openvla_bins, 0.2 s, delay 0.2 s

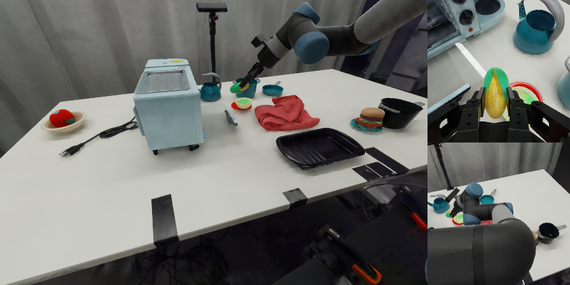R 127 -248 720, -56 49 67, 41 -54 74, 26. Camera 379, -3 -80 -60

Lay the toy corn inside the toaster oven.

128 128 128 129 129 129 0
